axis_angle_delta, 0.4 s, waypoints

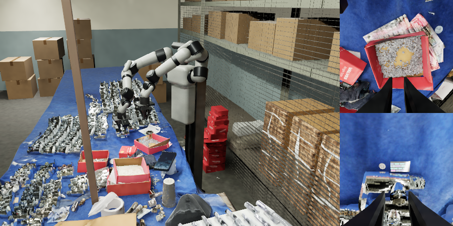R 483 -87 42, -2 -6 -100, 95 -32 0, 29. L 444 111 176, 1 0 -100, -99 16 -1, 14. Base. Camera 1420 1449 808, -62 -71 -34, -75 66 0

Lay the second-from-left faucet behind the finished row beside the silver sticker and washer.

right position: 0.1 -0.1 6.1; rotation: -0.48 0.69 0.54 0.2; gripper: 3.0
left rotation: 0.06 -0.87 0.49 0.1; gripper: 1.5
base: 0.0 0.0 0.0
